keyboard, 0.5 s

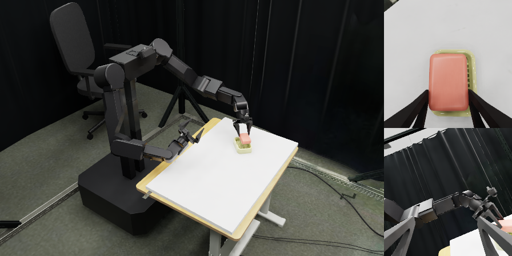R 24 1025 1529, 64 -50 58, 76 37 -53, 84. L 300 1147 1616, 11 82 -56, -99 2 -17, 54. Camera 1225, 0 56 83, 100 0 0

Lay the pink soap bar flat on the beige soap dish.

L> f14 z13
